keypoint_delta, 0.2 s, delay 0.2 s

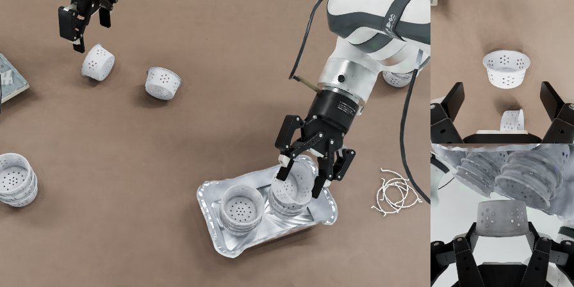R 188 749 335, -41 37 -83, 85 49 -20, 69. L -185 767 643, -3 98 -20, 43 20 88, 88. Camera 867, 6 88 48, 100 -7 0

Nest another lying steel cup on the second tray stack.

R501501506531520494462481509 L495514509496501492501500500
